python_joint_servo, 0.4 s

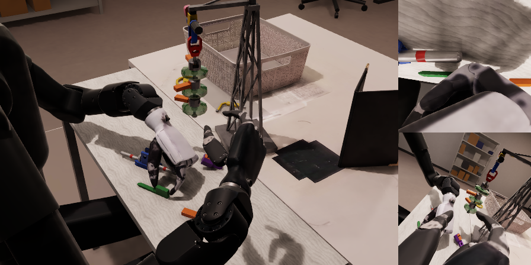R joints -12 -40 -8 -7 29 -5 34, 387 -213 241, -2 100 -7, 90 5 42, 36, tips 6 90 171, 8 147 179, -12 101 122, -23 102 121, -37 101 123. L joints -40 9 -45 -2 29 3 -52, 315 -101 19, -65 -34 -68, 50 -86 -4, 38, tips 29 105 164, 31 166 168, 30 111 106, 50 114 101, 65 118 97. Camera 47 -779 683, 39 72 -58, 88 -48 -1
right.servo_j([-0.218, -0.705, -0.135, -0.117, 0.513, -0.086, 0.588])
right.gripper.move(0.036)
right.move_thumb(0.006, 0.090, 0.171)
right.move_index(0.008, 0.147, 0.179)
right.move_middle(-0.012, 0.101, 0.122)
right.move_ring(-0.023, 0.102, 0.121)
right.move_little(-0.037, 0.101, 0.123)
left.servo_j([-0.702, 0.160, -0.780, -0.028, 0.510, 0.050, -0.910])
left.gripper.move(0.038)
left.move_thumb(0.029, 0.105, 0.164)
left.move_index(0.031, 0.166, 0.168)
left.move_middle(0.030, 0.111, 0.106)
left.move_ring(0.050, 0.114, 0.101)
left.move_little(0.065, 0.118, 0.097)

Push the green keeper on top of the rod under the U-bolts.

right.servo_j([-0.239, -0.720, -0.029, -0.164, 0.398, -0.029, 0.606])
right.gripper.move(0.028)
right.move_thumb(0.006, 0.092, 0.171)
right.move_index(0.008, 0.145, 0.179)
left.servo_j([-0.685, 0.235, -0.685, -0.137, 0.447, 0.104, -0.922])
left.gripper.move(0.045)
left.move_thumb(0.029, 0.105, 0.163)
left.move_index(0.031, 0.165, 0.168)
